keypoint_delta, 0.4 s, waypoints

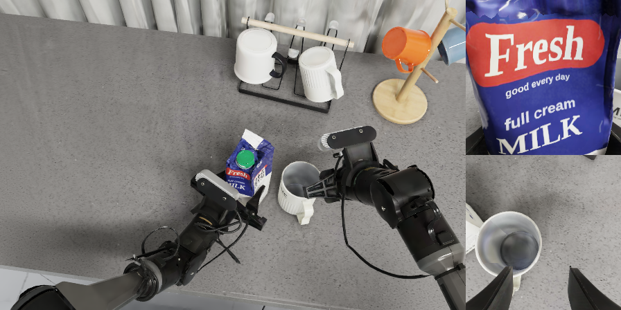R 198 700 345, -14 84 52, 96 0 26, 44. L 35 774 371, 55 22 81, 83 0 -56, 67. Camera 866, 1 87 49, 100 -2 0

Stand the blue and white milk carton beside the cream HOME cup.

R500500501495500498504501501 L501500499496500503503500498
